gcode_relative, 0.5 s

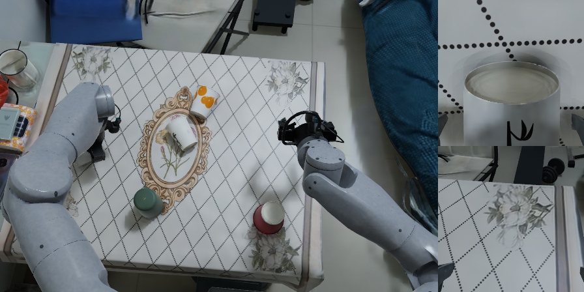R 514 -140 183, 76 4 -65, 5 -100 0, 81. L 435 458 36, -14 28 -95, -89 -45 0, 82. Camera 92 44 1095, 34 3 -94, 8 -100 0

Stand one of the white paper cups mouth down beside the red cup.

T1 G91 G1 X0.0 Y0.0 Z0.0 A0.0 B0.0 C0.0 S82.6
T2 G91 G1 X0.9 Y-3.5 Z-1.2 A13.0 B6.2 C0.8 S82.6
